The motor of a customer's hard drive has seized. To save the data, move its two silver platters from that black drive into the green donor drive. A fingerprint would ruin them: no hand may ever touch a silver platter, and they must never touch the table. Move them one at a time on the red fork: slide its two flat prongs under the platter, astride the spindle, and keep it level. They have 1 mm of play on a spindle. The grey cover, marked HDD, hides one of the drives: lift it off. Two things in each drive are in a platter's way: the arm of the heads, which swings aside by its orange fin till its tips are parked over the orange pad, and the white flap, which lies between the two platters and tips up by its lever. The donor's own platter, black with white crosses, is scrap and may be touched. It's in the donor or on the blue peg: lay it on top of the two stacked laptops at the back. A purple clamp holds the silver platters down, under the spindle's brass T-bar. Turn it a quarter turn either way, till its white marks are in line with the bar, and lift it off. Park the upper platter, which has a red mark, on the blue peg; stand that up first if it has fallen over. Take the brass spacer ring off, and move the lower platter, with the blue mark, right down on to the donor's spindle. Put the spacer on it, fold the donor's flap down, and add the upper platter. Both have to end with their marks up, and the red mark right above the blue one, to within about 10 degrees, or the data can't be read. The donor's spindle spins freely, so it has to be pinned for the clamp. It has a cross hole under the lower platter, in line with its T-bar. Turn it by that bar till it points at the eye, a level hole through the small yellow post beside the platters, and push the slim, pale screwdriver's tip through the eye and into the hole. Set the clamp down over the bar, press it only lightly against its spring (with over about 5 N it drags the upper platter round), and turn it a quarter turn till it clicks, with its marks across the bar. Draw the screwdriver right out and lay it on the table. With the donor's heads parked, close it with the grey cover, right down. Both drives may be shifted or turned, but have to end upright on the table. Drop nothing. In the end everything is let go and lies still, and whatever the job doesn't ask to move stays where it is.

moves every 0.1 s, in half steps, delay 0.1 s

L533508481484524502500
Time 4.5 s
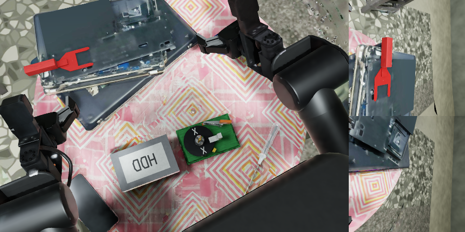C578 R524689348452559565581501559107e593654241 L427690299477559578595499530107e470655180

L566514463469548503500
L572512457464558505500
L575510460466558506500
L576510459466558506500
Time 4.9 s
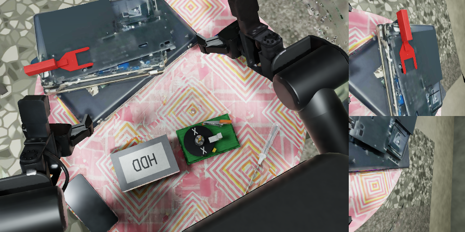C578 R524689348452559565581501559107e593654241 L440694291500575566600503497107e455651178

L579512457466558506500
L574512458468558511500
L576512459468558516500
L574512458470558523500
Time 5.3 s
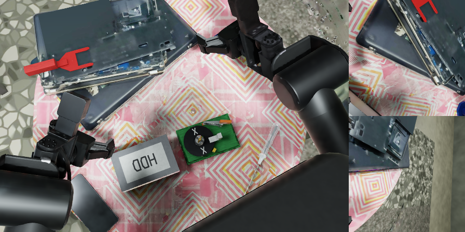C578 R524689348452559565581501559107e593654241 L456697281518589541590502456107e435642185

L573512460475560527500
L575514456477560527500
L573514455476560529500
L574512458476560529500
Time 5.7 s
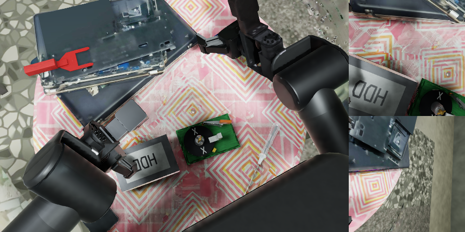C578 R524689348452559565581501559107e593654241 L471701272513598515563504423107e425633203

L572512459476560529500
L531504482487532523500e513418644
L511494494494518517500e512440597
L499492502498510512500e507464554
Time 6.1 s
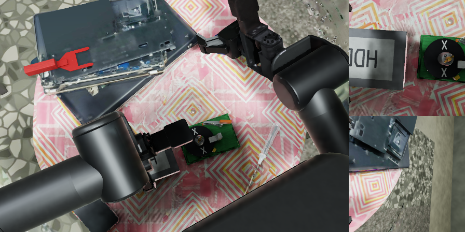C578 R524689348452559565581501559107e593654241 L483703265504600500538499407107e425624226

L492496510
L496502500
hold
hold
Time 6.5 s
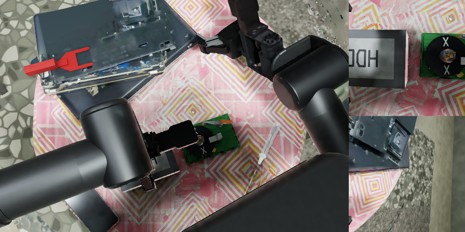C578 R524689348452559565581501559107e593654241 L482703265500600500535500406107e426620232

hold
L505520498
L511542494
L511554489
L505556491e508502507
L501542496e504494512
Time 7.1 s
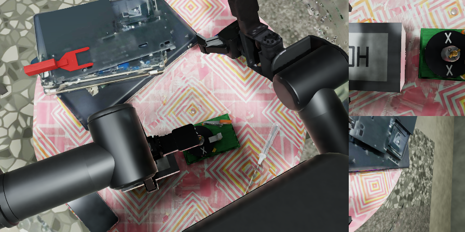C578 R524689348452559565581501559107e593654241 L484711265500600500535500406107e427622232

L496528500
L499512502
L500504500
L502500501501502498478
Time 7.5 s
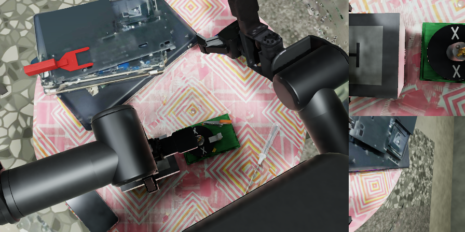C578 R524689348452559565581501559107e593654241 L483716265500600500535500406107e428622233

L502500501501502498478
L501500498500500500483
L501500498500500500490
L500500500500500500490
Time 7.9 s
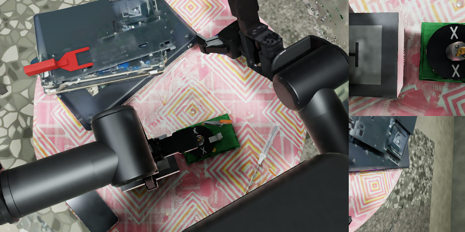C578 R524689348452559565581501559107e593654241 L483716265500600500535500406095e428621234

L502500501500500500490
L503500499
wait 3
L500476500
L500452500
L500432504
L502424507
L517428479e492470516
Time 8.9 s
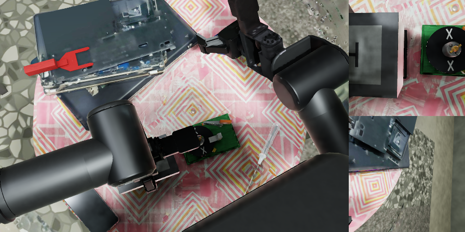C578 R524689348452559565581501559107e593654241 L483706263499600499535499406095e427619234

L532434450e495466524
L546456415
L557474391
L564504374498498499490
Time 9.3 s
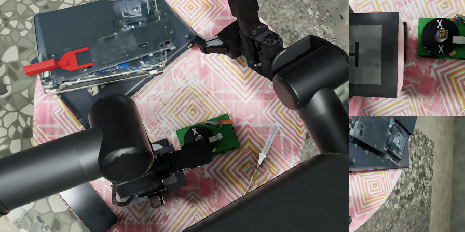C578 R524689348452559565581501559107e593654241 L489696254499600501535502406095e427617236

L562528372e519520505
L536562411e517522500
L507584464
L500586489
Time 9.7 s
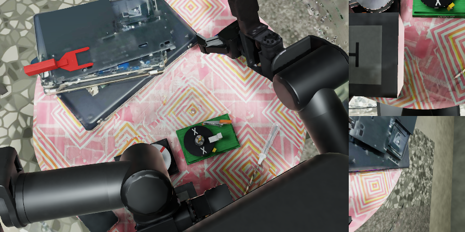C578 R524689348452559565581501559107e593654241 L498705236500600501535501406095e430623235

L502578488
L503552493e509502510
L503532493e506492517
L496514500
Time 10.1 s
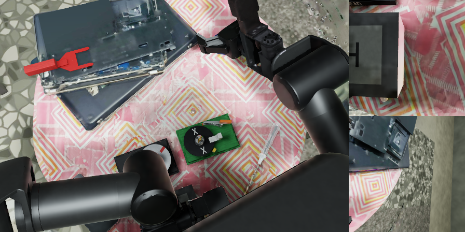C578 R524689348452559565581501559107e593654241 L499718234500600500536500407095e433627233

L496504500
L498500499500500500514
L498500499500500500512
L500500500500500500510
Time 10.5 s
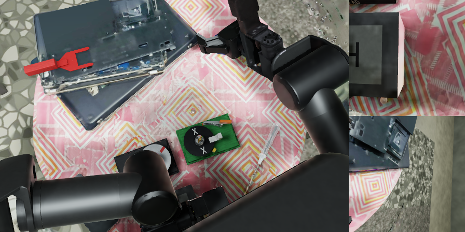C578 R524689348452559565581501559107e593654241 L499719234500600500535500406099e433627234

hold
hold
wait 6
L499464502
L499428502
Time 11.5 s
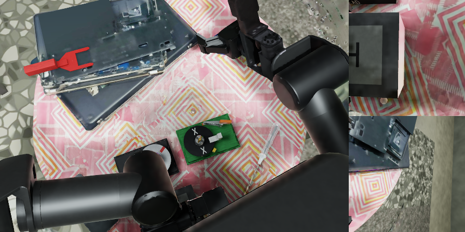C578 R524689348452559565581501559107e593654241 L498718234499600500535500406107e433626235

L499442551
L500472594
L499490624e521448562
L498500628e527446564
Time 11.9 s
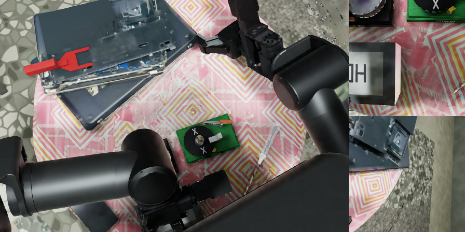C578 R524689348452559565581501559107e593654241 L499709244500600499535499406107e433620240

L493502630
L495504624502500501500
L496502576
L494500526
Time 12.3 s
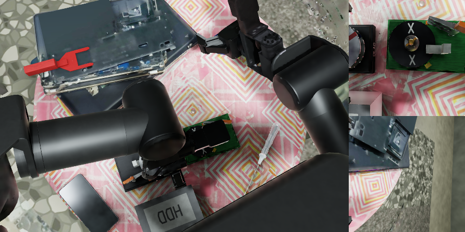C578 R524689348452559565581501559107e593654241 L499710269501600500535500406107e439611251

hold
hold
hold
L501530498
L501558496497502501500
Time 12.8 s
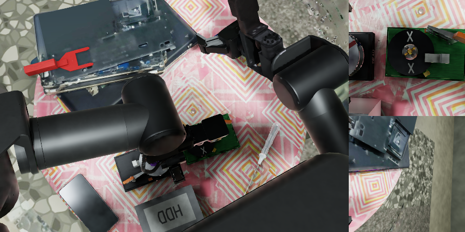C578 R524689348452559565581501559107e593654241 L498711271500600501535501406107e440611252

L500572489
L498572493
L497556492e510542480
L498538493e506538479
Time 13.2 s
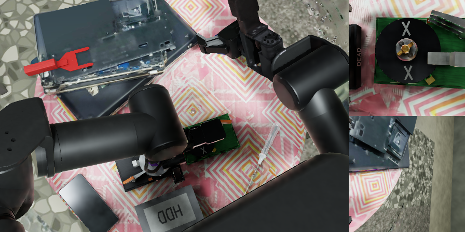C578 R524689348452559565581501559107e593654241 L498724271500600500534500406107e444616251

L503518493
L501506498
L499500502500498500478
L499500502500498500478
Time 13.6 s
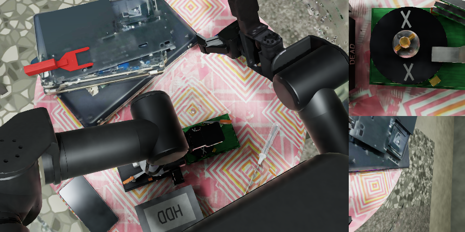C578 R524689348452559565581501559107e593654241 L498728270500600499534500406104e445620249

L500500500500500500483
L498500499500500500490
L498500499500500500490
L498500499500500500490
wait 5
L494498500500512500490
L488496498500524500490
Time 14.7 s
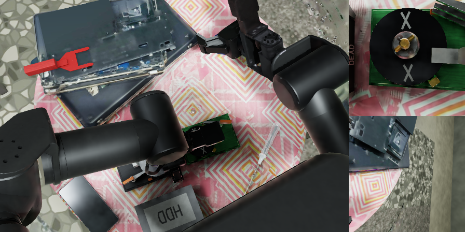C578 R524689348452559565581501559107e593654241 L498727270500600499533499406095e444620249

L482498497502530501490
L481498499502532501490e489478506
L481498499501534503490e490482505
L484498496500532500490
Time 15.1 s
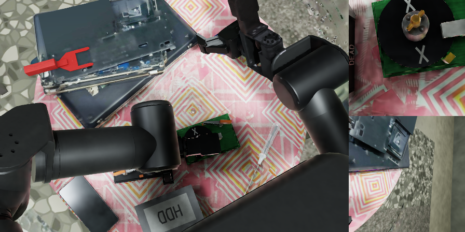C578 R524689348452559565581501559107e593654241 L495727269500600500512500401095e443615251

L484498496500532500490
L482498495501532503490
L483498494501532503490e490484503
L486498492500532500490e486488497
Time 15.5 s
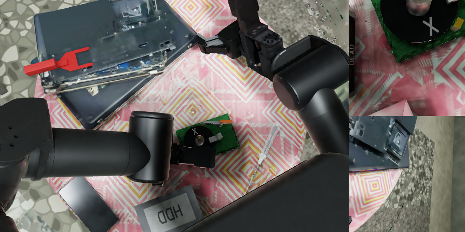C578 R524689348452559565581501559107e593654241 L492727268500600500488500401095e442610253

L490500487498530499490
L489498489500532500490
L489498489502532501490
L487498489501532503490e491492496
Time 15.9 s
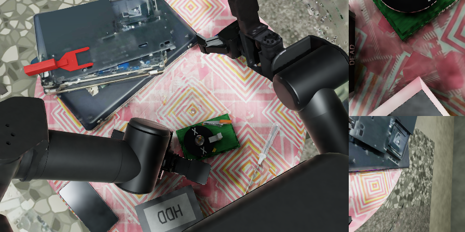C578 R524689348452559565581501559107e593654241 L490727266501600500466500406095e440607254

L490500487499532502490e488498493
L496500481498530499490
L496500481498532499490
L496500483500532500490e494494498
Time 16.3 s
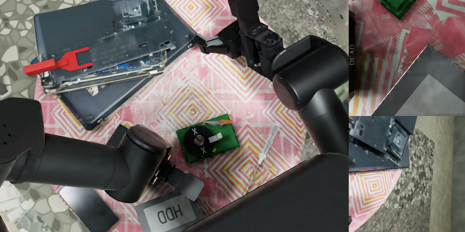C578 R524689348452559565581501559107e593654241 L489727263500600500445500417095e439605254

L493500484500532500490e488500493
L494500483500530500490
L496500483499532502490
L494500487499532502490e493498495
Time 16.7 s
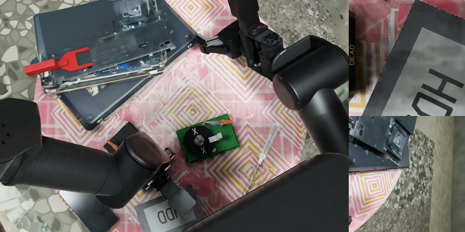C578 R524689348452559565581501559107e593654241 L488727260500600501427500432095e438603254

L492500486498532499490e484502487
L494500489498530499490
L492500493500532500490
L488500498500532500490e490498494
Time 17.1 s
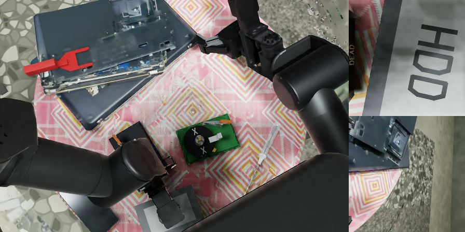C578 R524689348452559565581501559107e593654241 L486727258500600500413500451095e437602254

L484500502500532500490e482502486
L484500507502528501490
L484500509502530501490
L480500512502532501490e493494497
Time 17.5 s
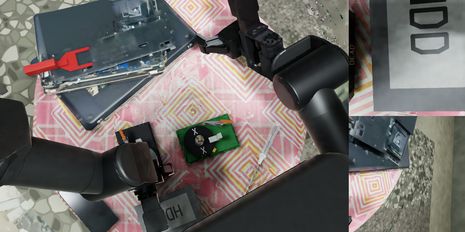C578 R524689348452559565581501559107e593654241 L484727257500600499404500473095e436601253

L476500517502532501490e487500491
L478500517502528501490
L476500523502530501490
L472500528501532503490e496494499
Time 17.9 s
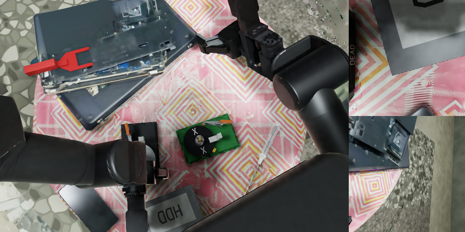C578 R524689348452559565581501559107e593654241 L480727258501600499400501497095e435599253

L466500532503530503490e490500492
L471500532502526501490
L473502530502528501490
L471504532504528501490e498500499
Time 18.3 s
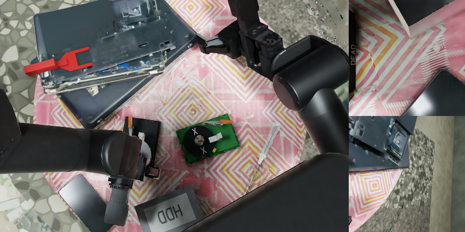C578 R524689348452559565581501559107e593654241 L475727262501600499402501520096e435598253

L479502520503516503490e490506492
L492502510
L498502506500498500514
L498502506500500500512
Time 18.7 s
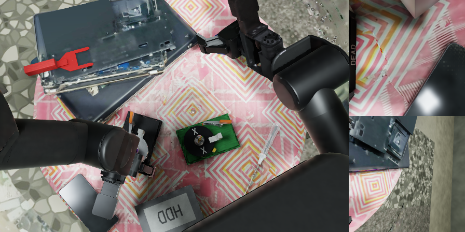C578 R524689348452559565581501559107e593654241 L472727264500600500404500529096e435598253

L498500506502500501510
hold
hold
hold
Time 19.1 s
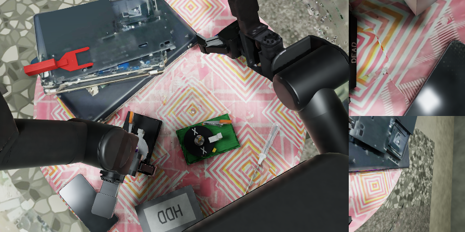C578 R524689348452559565581501559107e593654240 L472728265500600500404500529107e435597253

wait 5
R502510445480506490478 L502468501
R501522391461512479478 L500434500
R490516370459512480463 L498418506
R491512372458514482475e456504487 L498418506e462452477
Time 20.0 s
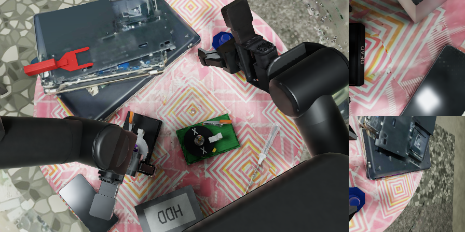C578 R526693333463575555585502553084e588655238 L472719265500600500404500529107e432592252

R494514371456514481464e484500498 L499452504e470480478
R508518368454516474475 L502486505
R509524343444516468464
R534532318433522461475
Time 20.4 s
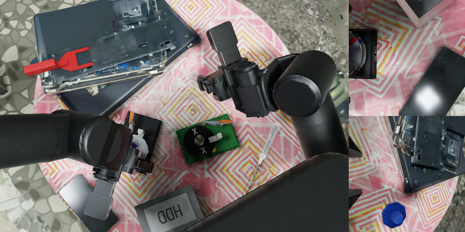C578 R523697314475588540589505545041e585655239 L472711266500600501404499529107e428587250

R522516350443514469485e714420728
R566552301421518448475e690382775
R606588264404524431477e625362776 Le493510491
R634596314421522427488e582382710 Le493508491
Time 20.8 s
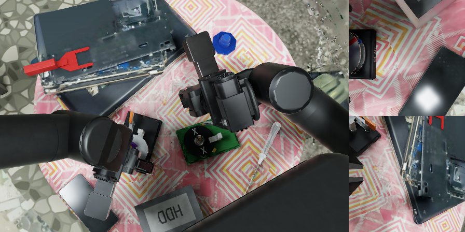C578 R508690299468591527588518544006e601649259 L472711265500600500404499529107e428587250

R653592381444522429500e554408639
R620562450475514449500e531444570
R537516497499500485500
hold
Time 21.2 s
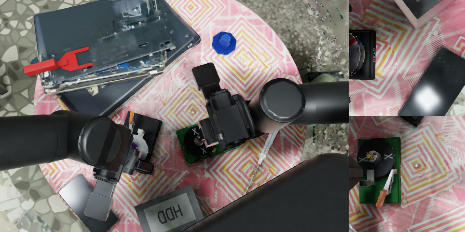C578 R526702279500600500595500532000e610637282 L472711265500600500404500529107e427588249

hold
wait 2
R499522497
R498546495
R510540495
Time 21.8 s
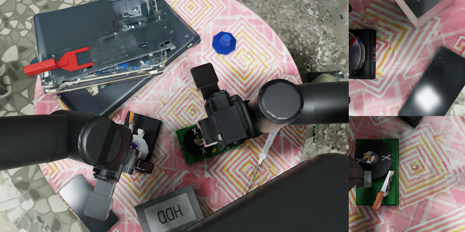C578 R525704280500600501595500532000e610636282 L472711265500600500404500529107e427588249

R520522499e514482514
R529510509e522472521
R533502515
R530502512
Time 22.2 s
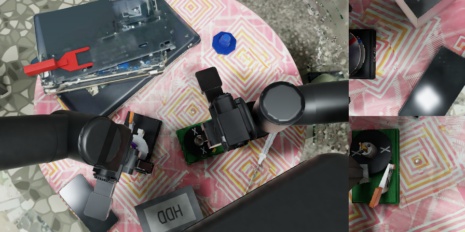C578 R529709280500600500595500532000e612634284 L472711265500600500404500529107e427588249

R528504511
R525510508
R521514506
R516516504e508484512
